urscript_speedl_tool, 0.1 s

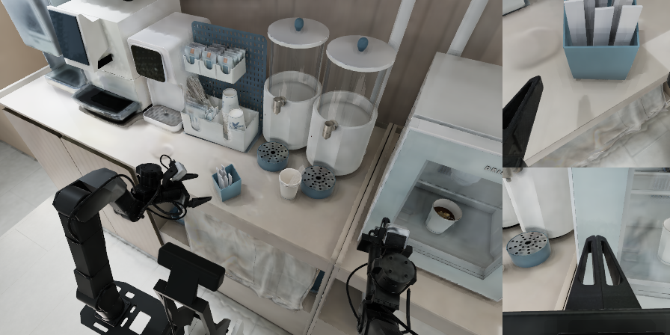R 313 649 422, 32 0 95, 95 0 -32, 0. L -168 799 654, 81 34 48, 51 -1 -86, 100. Camera 880, -1 73 68, 100 1 0

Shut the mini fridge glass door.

speedl(in_tool([0.009, 0.002, -0.018, 0.00, -0.04, 0.00]), a=5) # right
rq_move(255) # right
speedl(in_tool([0.000, 0.000, 0.000, 0.00, 0.00, 0.00]), a=5) # left
rq_move(1) # left
